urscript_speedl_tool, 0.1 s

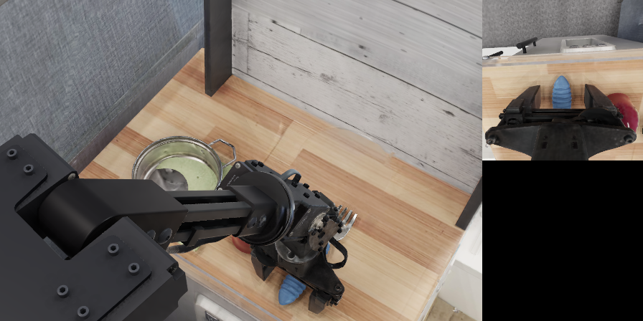R 50 594 265, 3 100 4, -80 0 60, 51. Camera 612, 0 82 57, 100 0 0

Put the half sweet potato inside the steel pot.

speedl(in_tool([-0.042, 0.083, -0.145, -0.02, 0.14, -0.02]), a=5)
rq_move(1)
